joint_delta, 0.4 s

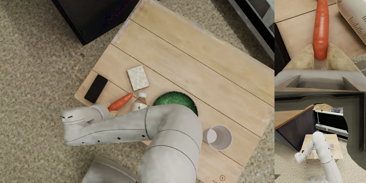R joints 25 50 70 113 -70 80 -30, 400 199 21, 38 -15 -91, -37 -93 0, 37. Camera 405 73 1012, 12 7 -99, 49 -87 0

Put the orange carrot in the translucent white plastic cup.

R485467515501530501481463
